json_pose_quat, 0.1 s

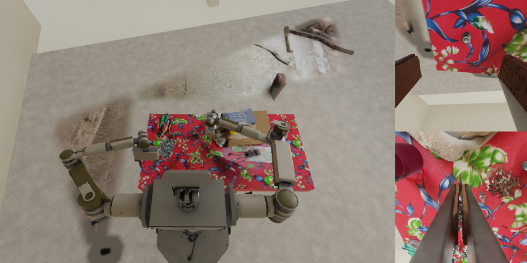R 573 -93 90, 12 14 -98, -99 -10 -13, 2. L 301 289 121, -27 7 -96, 2 -100 -8, 84. Camera -117 -29 1349, 48 0 -88, 1 -100 1
{"right": {"position": [0.573, -0.093, 0.090], "rotation": [0.091, -0.740, 0.666, 0.004], "gripper": 0.002}, "left": {"position": [0.301, 0.289, 0.121], "rotation": [0.037, -0.990, -0.017, 0.137], "gripper": 0.084}}

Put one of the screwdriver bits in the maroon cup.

{"right": {"position": [0.634, -0.103, 0.093], "rotation": [0.081, -0.739, 0.668, -0.023], "gripper": 0.000}, "left": {"rotation": [0.038, -0.990, -0.016, 0.137]}}
